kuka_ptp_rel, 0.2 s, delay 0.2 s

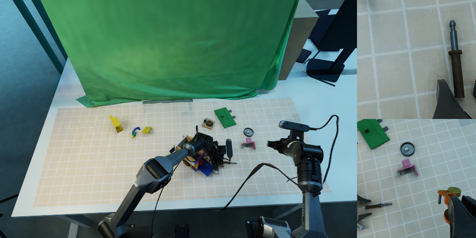R joints -13 62 -63 0 61 1, 268 -358 268, 55 -14 -82, -24 -97 1, 6. L joints -51 139 -115 -24 54 60, 310 -166 18, -6 -46 -88, -99 10 1, 32. Camera -112 33 1027, 56 0 -83, -2 -100 -2

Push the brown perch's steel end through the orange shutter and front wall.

R: GRIP(0.0)
L: PTP_REL {A1 -0.04, A2 -0.03, A3 0.01, A4 0.01, A5 -0.01, A6 -0.06}
L: GRIP(32.3)
